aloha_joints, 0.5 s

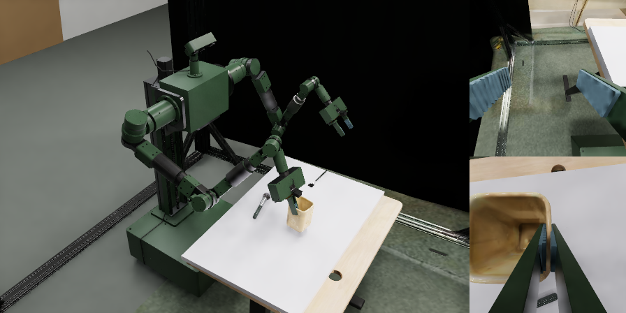R joints 159 -92 -113 -74 13 117 29, 706 -175 133, 42 -5 -91, -11 -99 1, 4. L joints -106 -72 85 -134 -19 105 -8, 595 515 119, 70 -1 -71, -1 -100 0, 86. Torso joints 543. Base. Head 0 49. Camera 1303 -1373 1285, -49 66 -56, 81 59 0
[-1.853, -1.259, 1.478, -2.342, -0.338, 1.836, -0.148, 1.00, 2.773, -1.604, -1.975, -1.297, 0.228, 2.038, 0.514, 0.05, 0.543, 0.000, 0.000, 0.000, -0.001, 0.849]

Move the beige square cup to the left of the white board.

[-1.853, -1.259, 1.478, -2.342, -0.338, 1.836, -0.148, 1.00, 2.826, -1.824, -1.973, -1.070, 0.146, 1.899, 0.451, 0.00, 0.543, 0.000, 0.000, 0.000, 0.000, 0.847]
